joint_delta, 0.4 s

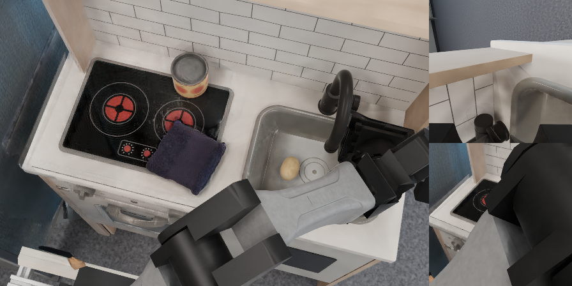R joints -47 133 98 -15 -35 57, 461 -310 39, 78 0 -63, -63 1 -78, 29. Camera 61 -181 874, 34 9 -94, 25 -97 0

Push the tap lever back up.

R500496504503498500499
